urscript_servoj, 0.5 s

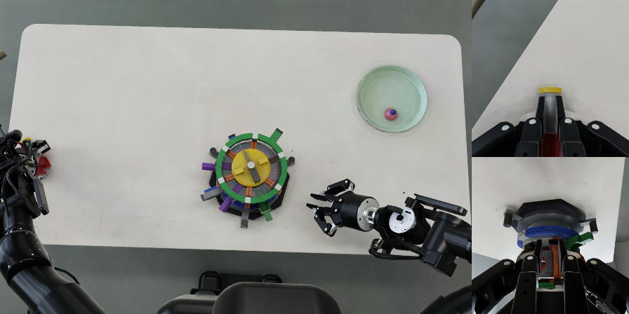R joints 92 -49 -44 109 78 4 -6, 304 -147 137, 23 59 -77, -92 38 2, 22. L joints -39 36 -18 -21 69 -21 1, 426 592 22, 50 28 -82, 51 -86 2, 14. Camera 140 29 1358, 21 1 -98, 5 -100 0
servoj([1.6057, -0.8582, -0.7755, 1.8949, 1.3631, 0.0732, -0.1051]) # right
rq_move(190) # right
servoj([-0.6890, 0.6331, -0.3182, -0.3671, 1.2080, -0.3594, 0.0138]) # left
rq_move(214) # left

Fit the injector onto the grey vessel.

rq_move(189) # right
servoj([-0.6809, 0.7619, -0.3468, -0.5856, 1.1698, -0.3650, 0.1293]) # left
rq_move(255) # left
